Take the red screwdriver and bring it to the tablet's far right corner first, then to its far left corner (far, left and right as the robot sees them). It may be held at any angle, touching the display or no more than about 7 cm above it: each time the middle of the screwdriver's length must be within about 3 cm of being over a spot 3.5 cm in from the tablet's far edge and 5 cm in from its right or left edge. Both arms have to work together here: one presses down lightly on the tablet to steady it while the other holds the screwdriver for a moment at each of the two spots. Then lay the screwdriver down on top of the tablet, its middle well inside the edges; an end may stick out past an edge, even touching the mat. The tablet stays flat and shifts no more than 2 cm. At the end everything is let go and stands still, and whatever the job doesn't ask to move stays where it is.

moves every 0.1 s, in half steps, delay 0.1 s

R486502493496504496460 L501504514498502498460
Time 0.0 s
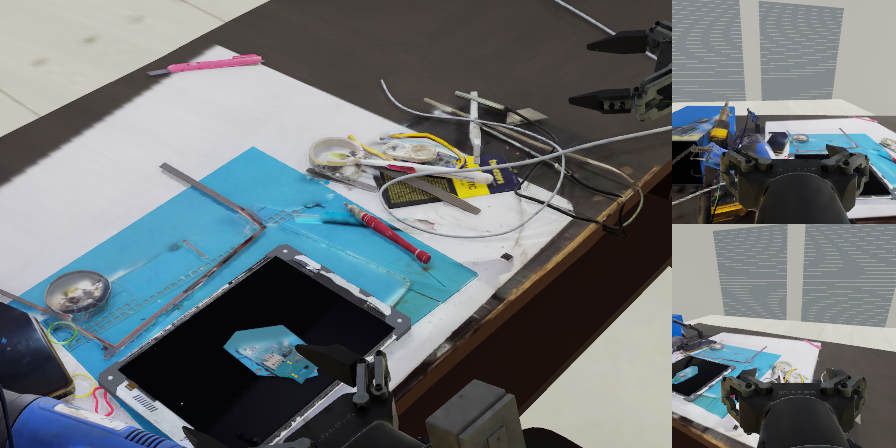C541 R560652482409526533534499594103e681633386 L484650376431525568570499571104e604633269

R469502484493510490460 L504506528494506496460
R431502462487518483460e483514511 L508520556488512493460e421524483
R404508448480526475460e453534521 L509534578483518489460e393534487
R387512433478526473470 L512550587479522487460
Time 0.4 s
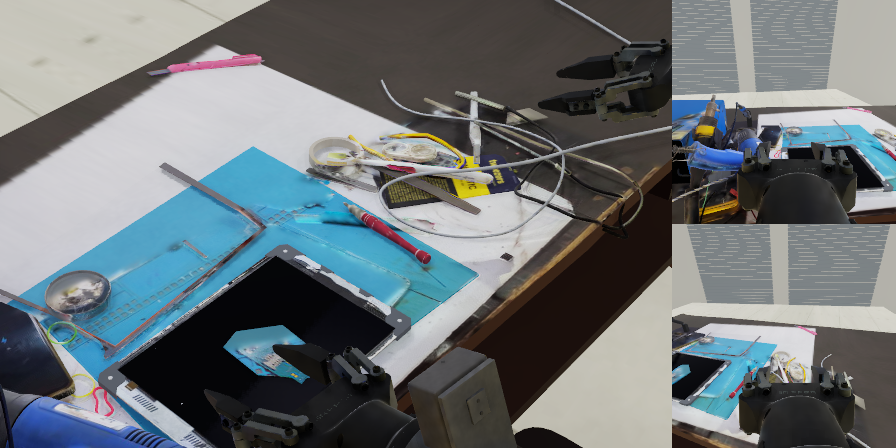C541 R550658477421544542548503588051e678636391 L485655386439536571576501565051e594636269

R384514435478528473482 L509558584479520485460
R389548433478530463494e418498782 L509568578479520485466
R389582423471536452500e332512759 L507572574479522487479e394526531
R399620424468540440500e279530683 L506578562479520487494e324486481
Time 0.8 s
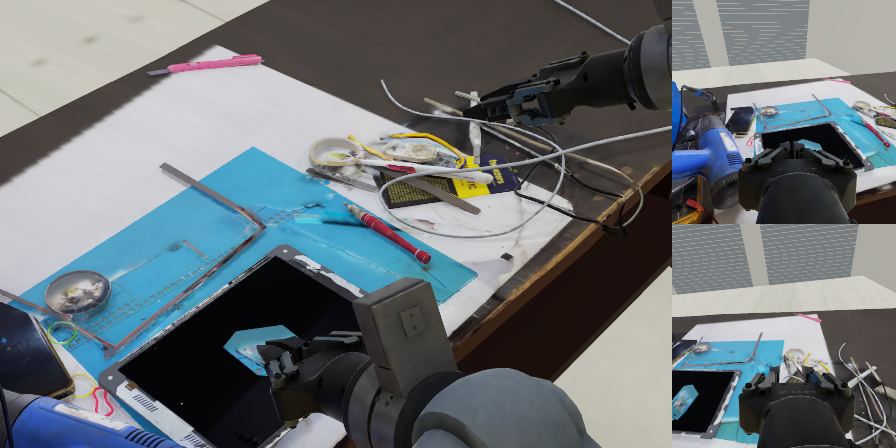C541 R531657470430554547562512578033e665640413 L488668402455552572585501553000e571642273

R409640432468540434500e249538610 L501580552479518487500
R430636446474534438500e276528565 L496574532480516493500
R445614461481526451500e320512536 L496560524486512495500
R465568486492512474500e408496530 L497544512494506496500
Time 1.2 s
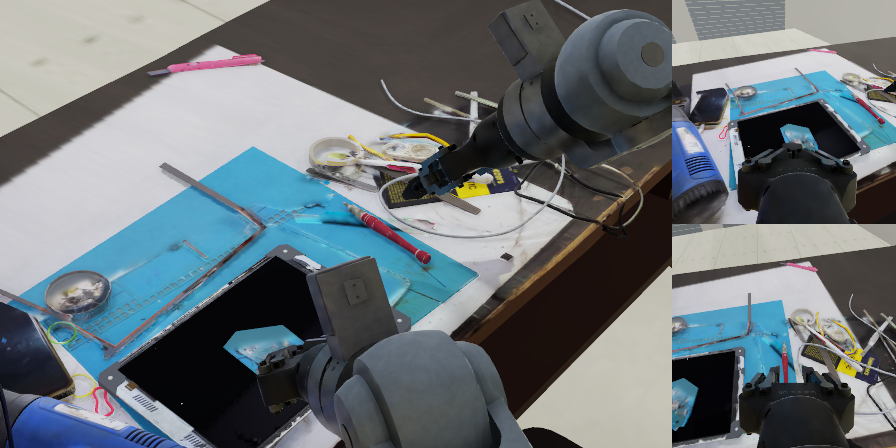C541 R518679460461580546579502561033e639645428 L489682410467564570590500543000e545638272

R490538505499504492500 L494528504
R501516508 L500514500e476488496
R500506502e501494514 L500504502e476488494
Re501494514
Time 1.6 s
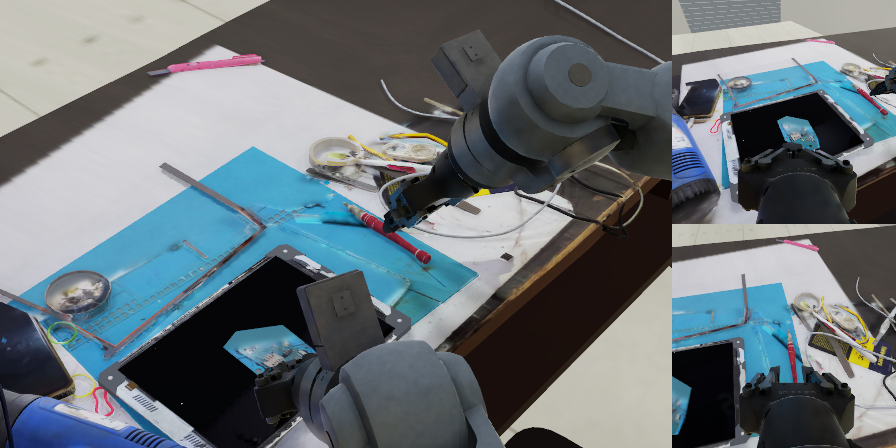C541 R517684461465581546580500560033e631644431 L488685411467564569591500542000e541637272

hold
hold
hold
R493506514500496500500 L500504496
R486516525500492500500 L500512494
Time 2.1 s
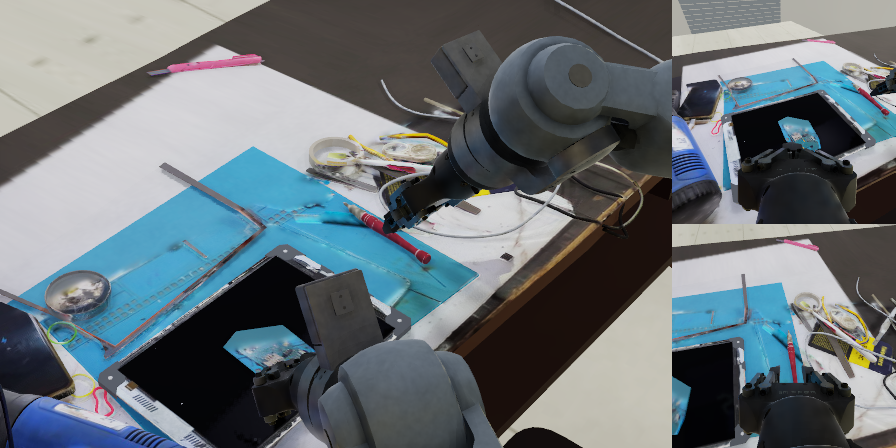C541 R516684461464581546579500561033e631642434 L488685411467564570591500542000e539636272

R488520529500492500500e502472558 L499518492
R493518518e502468560 L502518494e469480490
R493514518502496498500 L500516496e463476488
R491518509500494500500 L496514496
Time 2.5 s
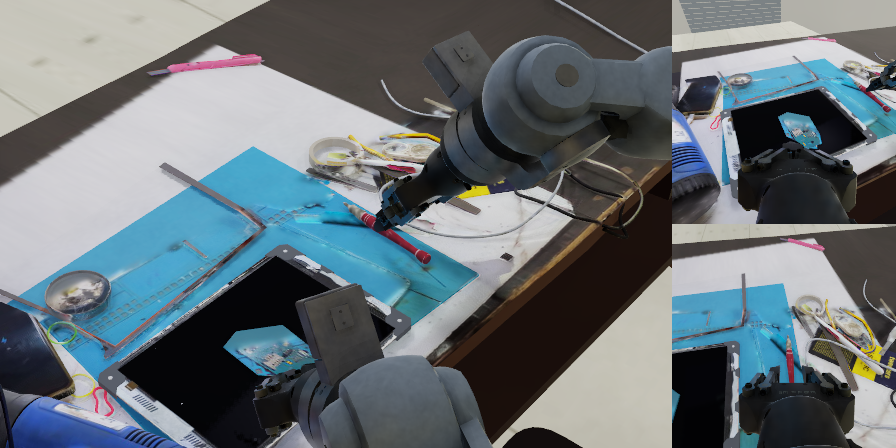C541 R514688465463581544577500564033e632638443 L488688410467564569590500543000e537634271

R495520510500494500500e503474542 L500514498
R499520512500494498500e503468550 L500516496
R495512514502494500500 L500514496e474484496
R495514508 L502516498e470480496
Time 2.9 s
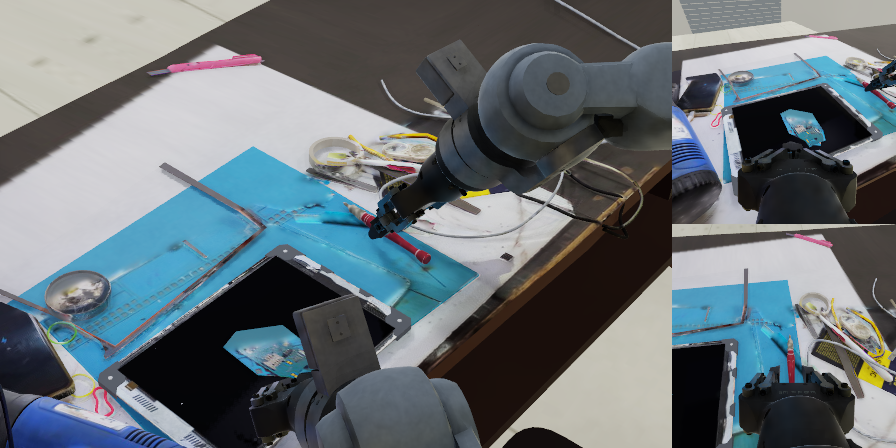C541 R513691468461581543574500567033e632634449 L488691410467564570590499543000e534632270

R498518502e495484522 L498516498
R502516500e495484520 L502516496
R506516500 L504516494
R508514497498500496467 L503514492
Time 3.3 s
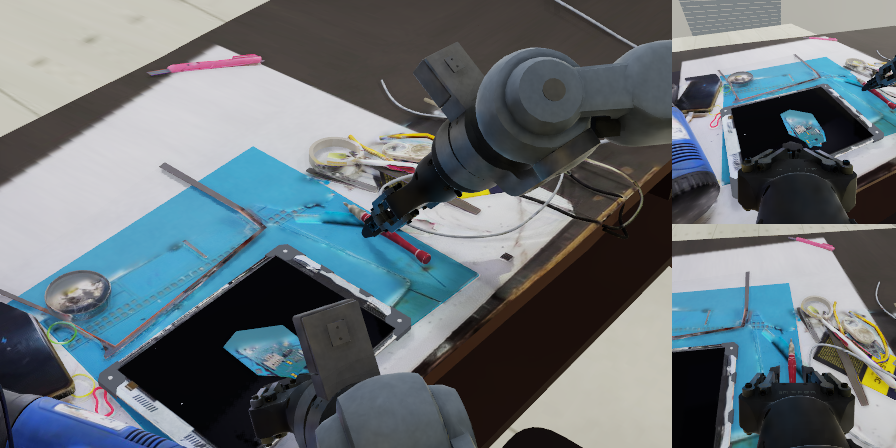C541 R511692468459580543574501567033e631632451 L487691410467563570590500543000e531631270

R508512497498500496467 L503514492
R508510493498498496478 L503514492
R505510492498498498491 L503514492
R505510492498498498491 L503514492
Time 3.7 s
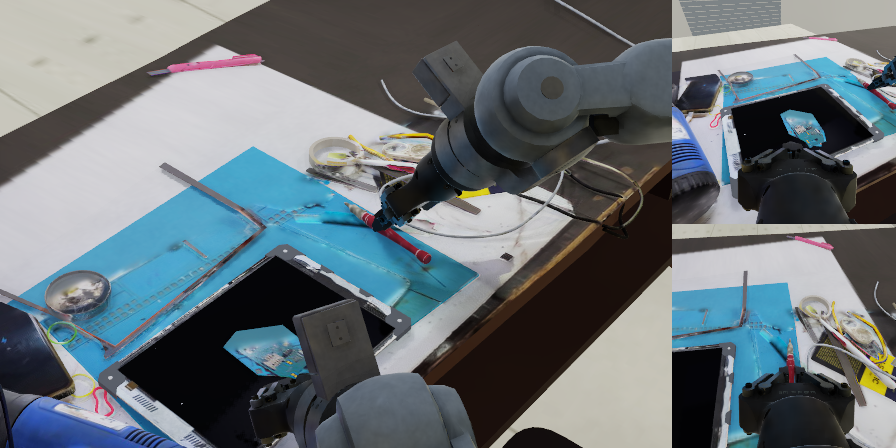C541 R512692469460581543574500567009e631632452 L487691410467563570590500543000e531631270

R503510492498500498491 L503514492
R505510492 L503514492
R505510492 L503514492
R504510494 L503514492
R504510494 L503514492
R504508494 L503514492
R504508494 L503514492
R504508494 L503512492
R504508494 L503512492
R504506494 L503512492
R504506494 L503512492
R504506494 L503512492
R504506494 L503512492
R504488494 L503512492
R502470494 L503512492
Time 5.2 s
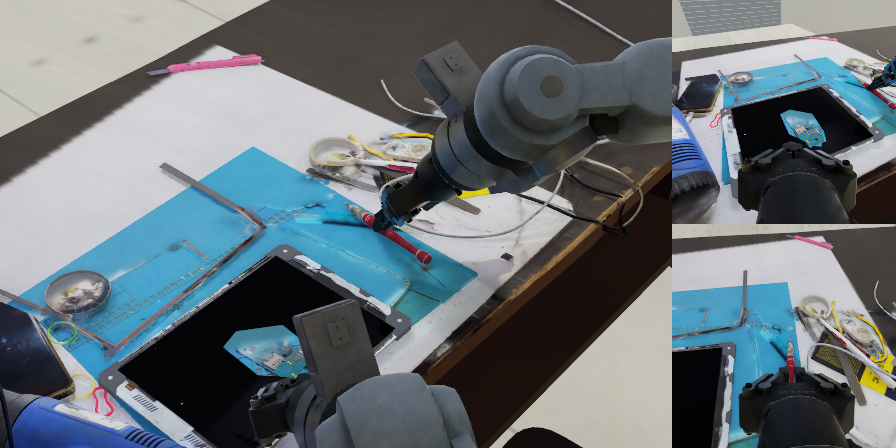C541 R513692468461582543574500567009e631631453 L487691410467563570590500543000e531631270

R485426489500486500491 L503512492
R469390484502474502491e488450557 L503512492
R434400464502470506491e455450553 L503512492
R408430444504470504491 L503512492
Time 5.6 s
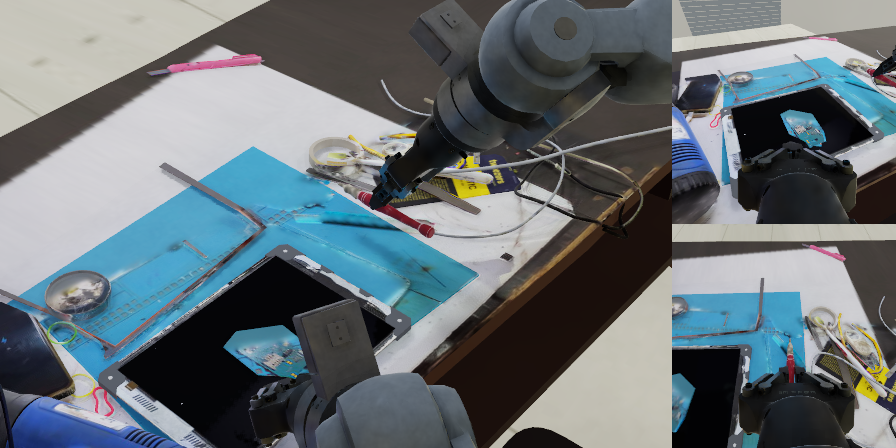C541 R507676464456582537564500577009e626626457 L487691410467563570590500543000e531631270

R399482428500470502491 L503514492
R404512436500472502491e422480505 L503514492
R429532454502478500491e439472512 L503514492
R440528466502484500491 L503514492
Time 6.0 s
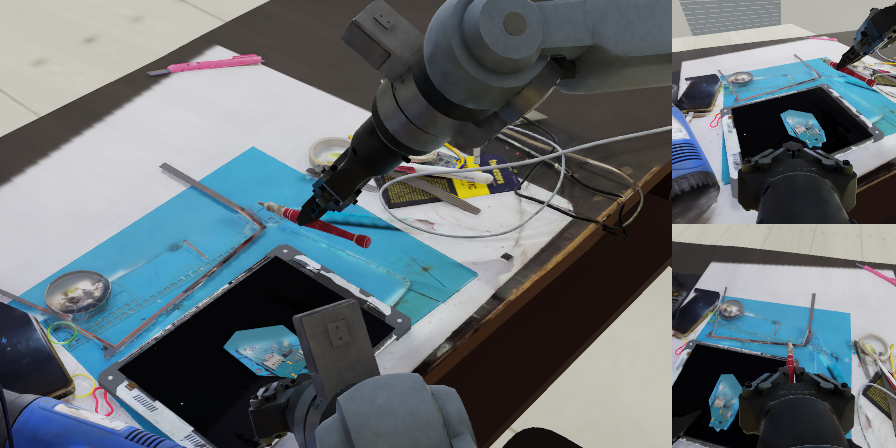C541 R489677450448581527547501588009e614622459 L487691410467563570590500543000e531631270

R461522480502490500491 L503514492
R475514488e471476512 L503514492
R490506499e483474517 L503514492
R494496504 L503514492
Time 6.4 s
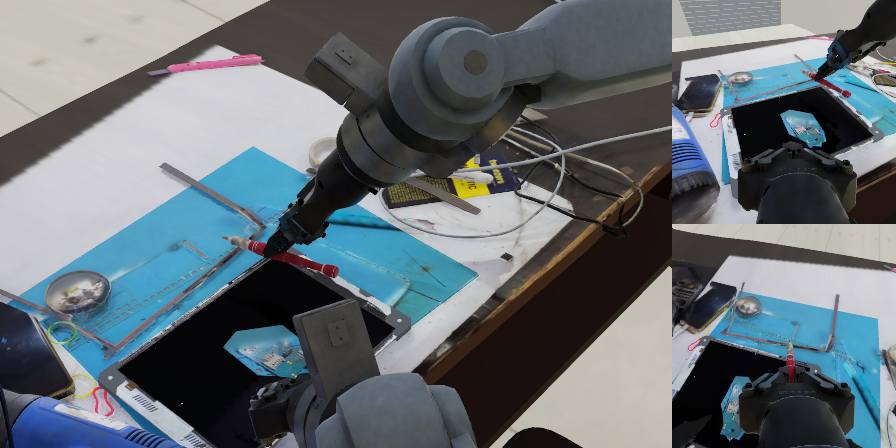C541 R483681446448581525543500590009e608619460 L487691410467563570590500543000e531631270

R496496504 L503514492
R496496502 L503514492
R496496502 L503514492
R496496500 L503514492
R498496500 L503514492
L503514492
L503514492
L503514492
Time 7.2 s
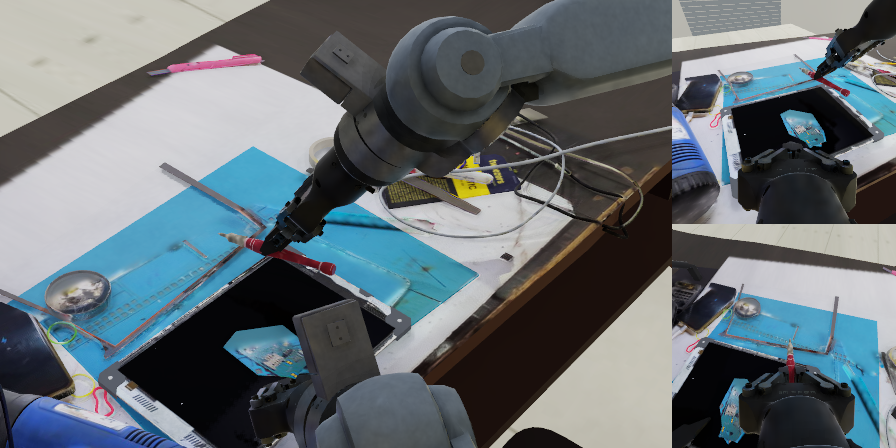C541 R483680447447581525543500590009e605618461 L487691410467563570590500543000e531631270

L503514492
L503514492
L503514492
L503512492
L503512492
L503512492
R487500487500498500491 L503512492
R476500473500496500491 L503512492
R450502441500490500491e439482490 L503512492
R431504420500486498491e419474481 L503512492
R418500413500484498491 L503514492
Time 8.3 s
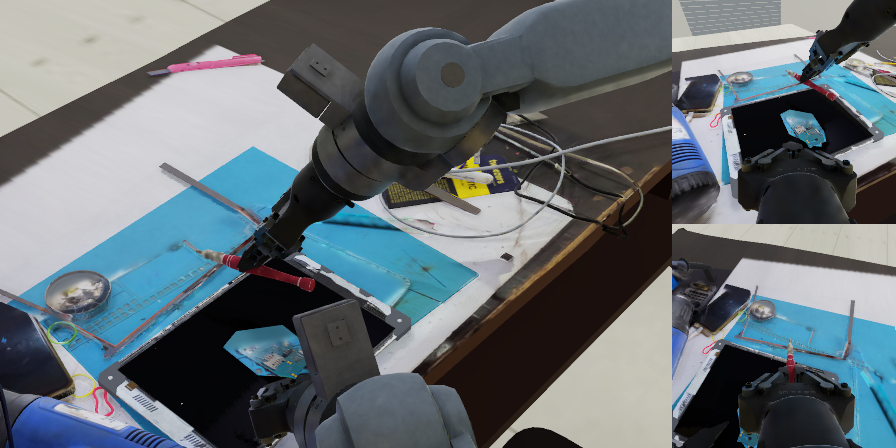C541 R474680435446581521537501593009e597617458 L487691410467563570590500543000e531631270

R422504417500484498491 L503514492
R438506436502488500491 L503514492
R451506449502492500491e438468478 L503514492
R470506470e453460493 L503514492
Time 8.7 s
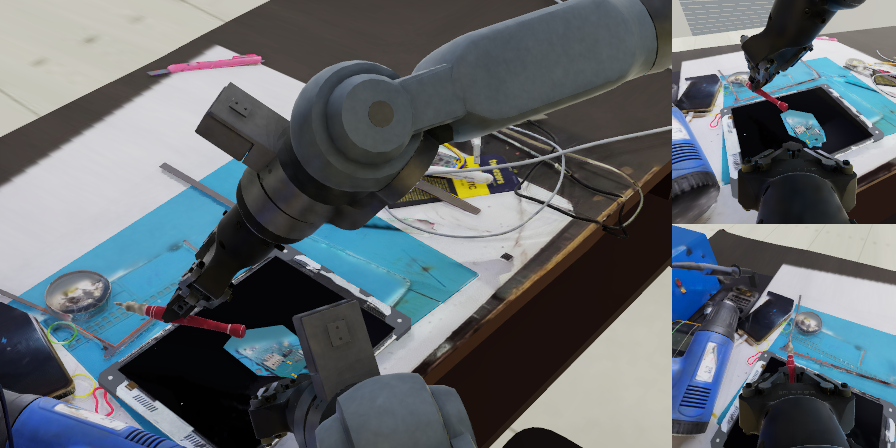C541 R460680420444581515528501596009e583613451 L487691410467563570590500543000e531631270

R477500485504496500491 L503514492
R490504497 L503514492
R498504498 L503514492
R502504502 L503514492
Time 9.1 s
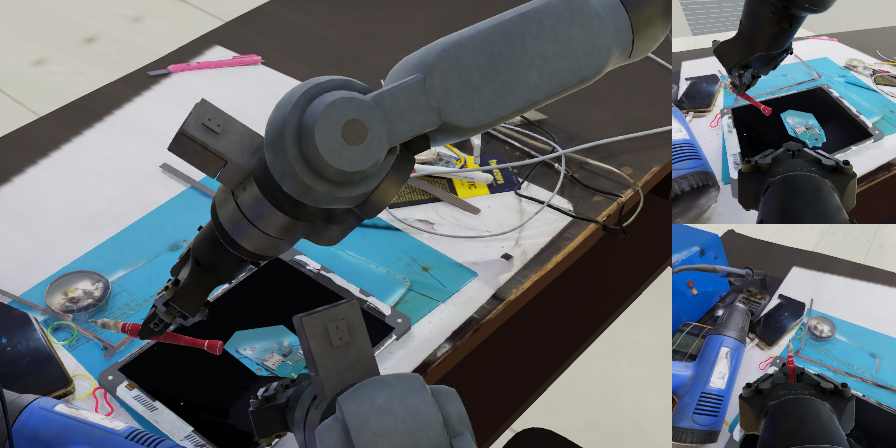C541 R457680418443581516527500596009e579610451 L487691410467563570590500543000e531630270

L503514492
L503514492
L503514492
L503514492
L503514492
L503512492
L503512492
L503512492
L503514492
L503514492
L503512492
L503512492
L503514492
R512500507498502500491 L505498490
R523500515498504500491 L505482490
R550500535500508500491e533486540 L512448473498500498530
R569498544500512500491e545482551 L520418461500500500530e479450449
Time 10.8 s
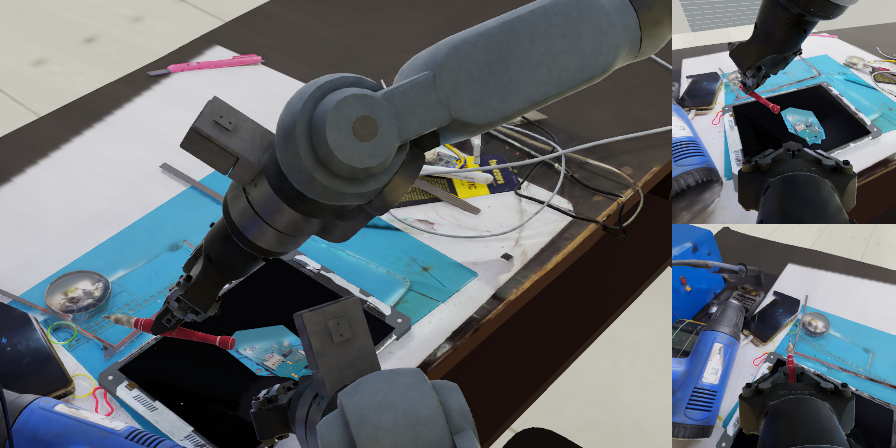C541 R463681421445581517530501595009e583609454 L488687407468565569590499543006e530627266

R580496553502512500491 L527418448500500502524e476430433
R581494547500512500491 L536430444502502502507
R581502543498512500491 L533456456
R575504543498512502491 L522474471
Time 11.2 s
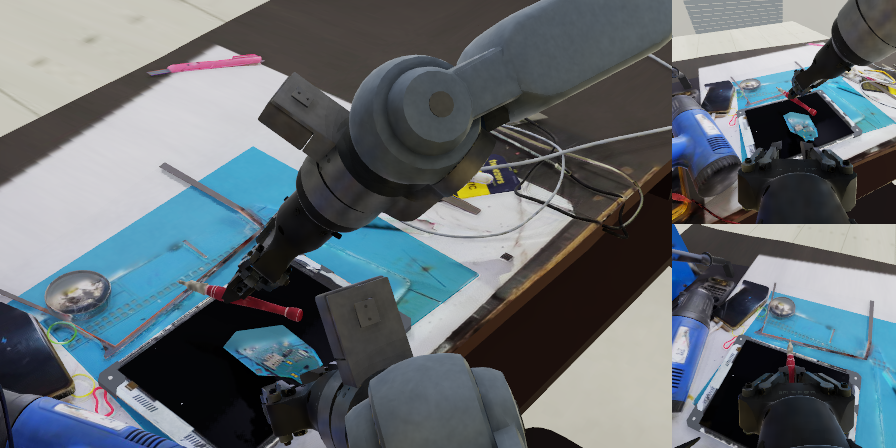C541 R479681433447581523539499592009e594608463 L493674396467565569590500543030e527616256

R560518532498508502491 L511488487e481466485
R546530523 L504494496e474472496
R525538508
R512538505
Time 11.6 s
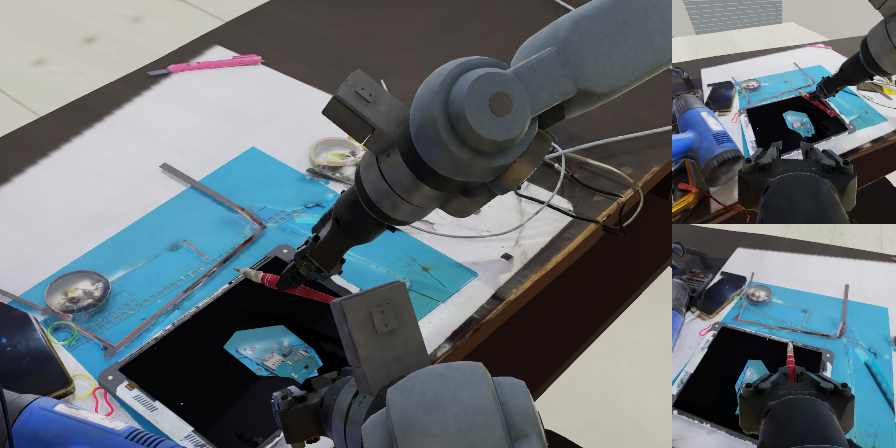C541 R488686439447581525542500591009e603609466 L494673394467564569590500543030e525611253

R504528500
R502518500 Le482484501
R498506498 Le482484501
hold
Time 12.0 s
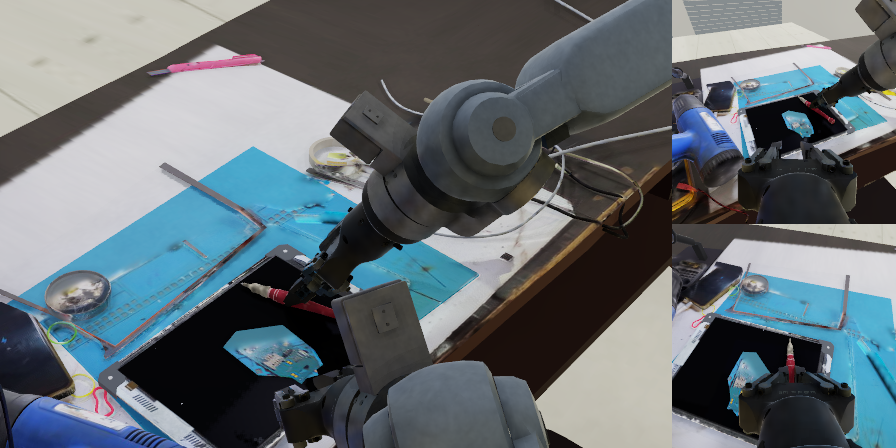C541 R489690439447581525542500591009e604610466 L494672394467564569590500543030e524610253

hold
hold
hold
R500502498500502500521
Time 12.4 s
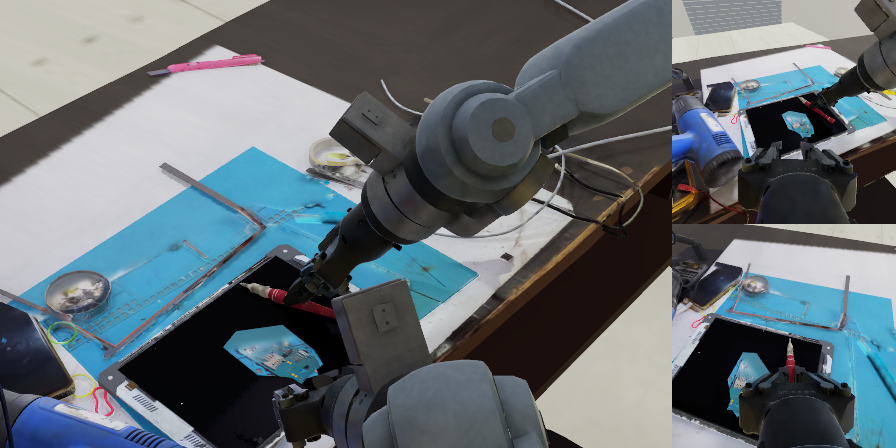C541 R489690439447581525542500591009e604611466 L494672395467564569590500543030e523609253

R500502498500502500521
R502502500500500498518
R504502506500500498506
R504502506
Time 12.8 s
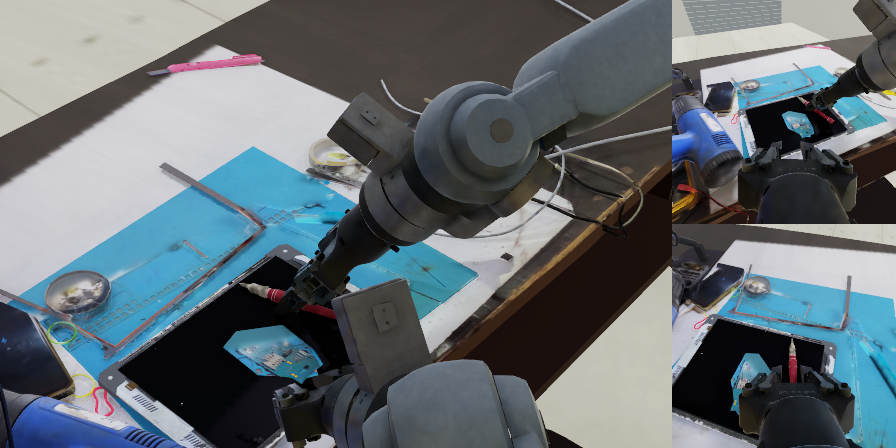C541 R488690438447581524542501591029e604611466 L494672395467564569590500543030e523609253

R504502506
R502502504
R504488502
R506472502
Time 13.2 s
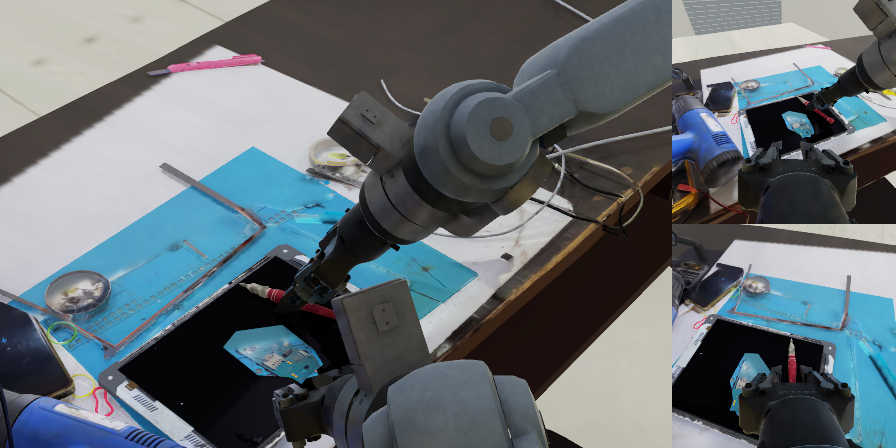C541 R489690439448582525543500590029e605610467 L494672394467564569590500543030e523609253

R513434491
R519402481
R528398472
R538406467
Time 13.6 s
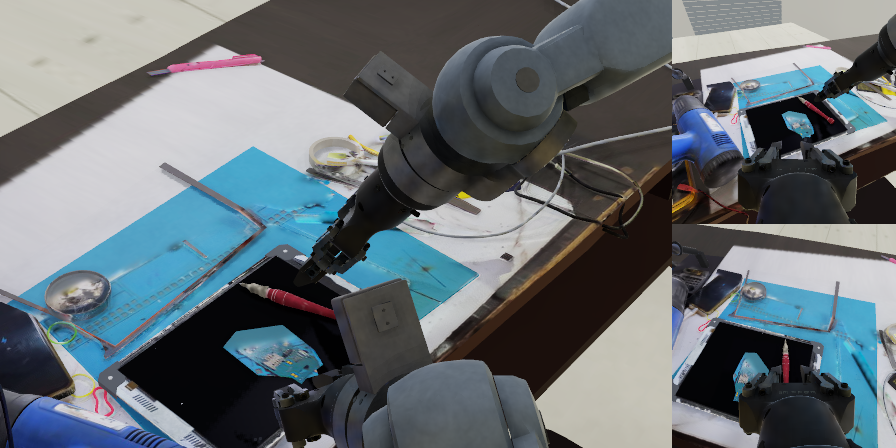C541 R495676437449582525544499590029e607607469 L494672394467564569590500543030e523609253

R530434472
R517454477
R507476488
R498486494
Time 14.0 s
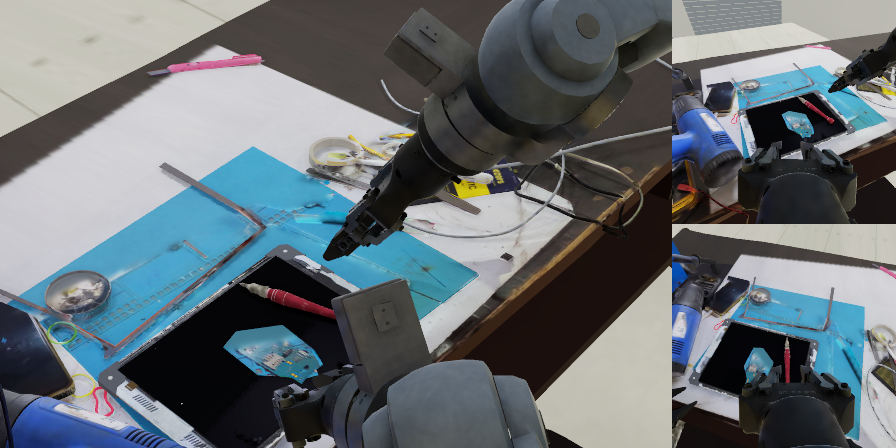C541 R501668434448582525543500590029e610604472 L494672394467564569590500543030e523609253

R494490498
R494492498
R494492498
R494492498
R496492498
R498496496
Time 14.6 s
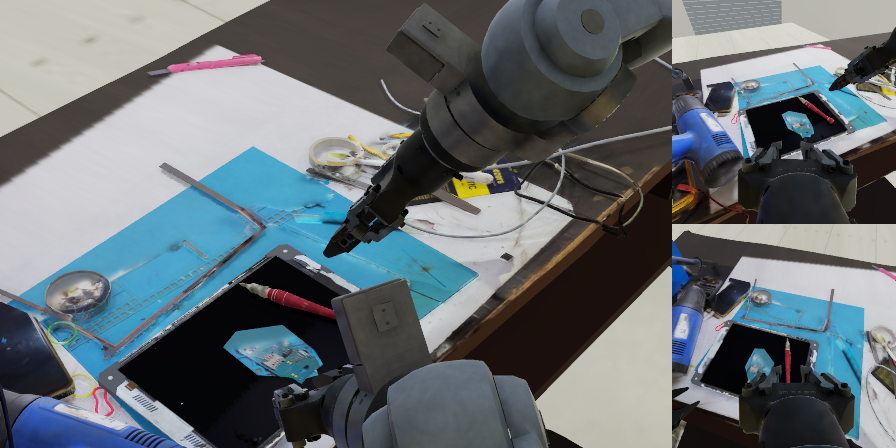C541 R500667434448582525543500590029e610604472 L494672394467564569590500543030e523609253

R498498498
hold
hold
hold
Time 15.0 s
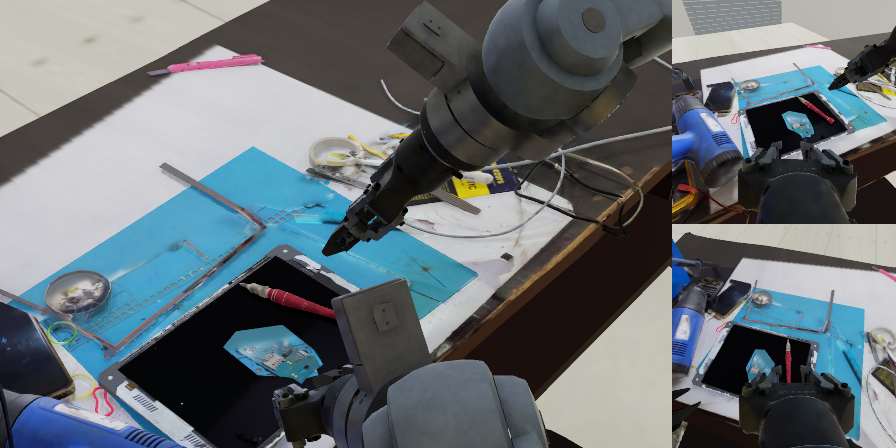C541 R500667434448581525543500590029e610604472 L494672394467564569590500543030e523609253

hold
hold
hold
hold
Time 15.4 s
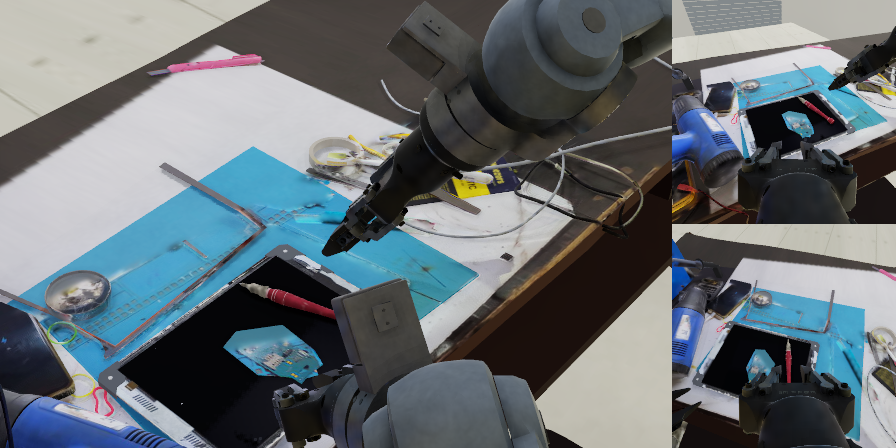C541 R500667434447581525543500590029e610604472 L494672394467564569590500543030e523609253

hold
hold
hold
hold
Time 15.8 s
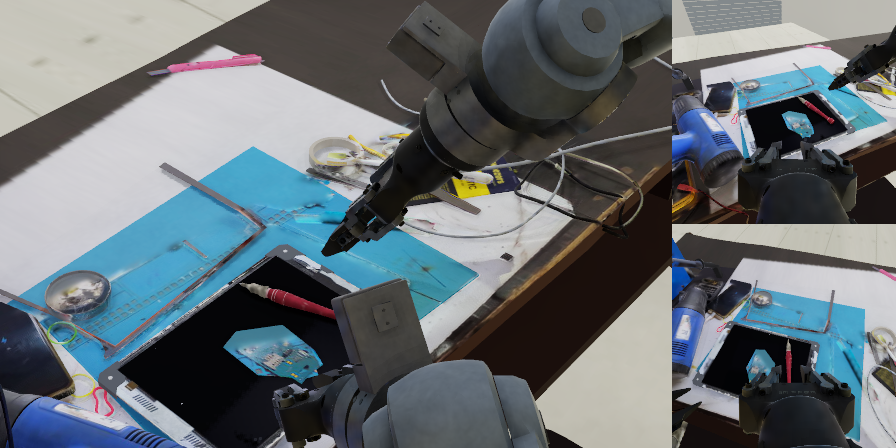C541 R500667433447581525543500590029e610604472 L494672394467564569590500543030e523609253

done
